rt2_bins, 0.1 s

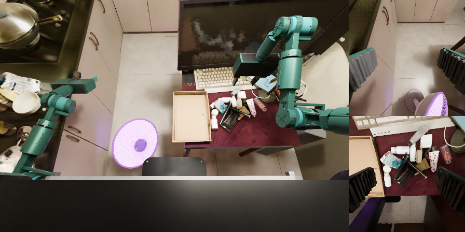R 494 -324 239, 0 0 -100, 0 -100 0, 80. L 559 451 172, 76 -1 -65, -1 -100 1, 80. Base. Camera 58 -2 898, 37 0 -93, 0 -100 0

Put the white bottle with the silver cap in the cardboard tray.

0 128 128 122 128 128 128 0 128 128 122 128 128 128 0 128 128 128
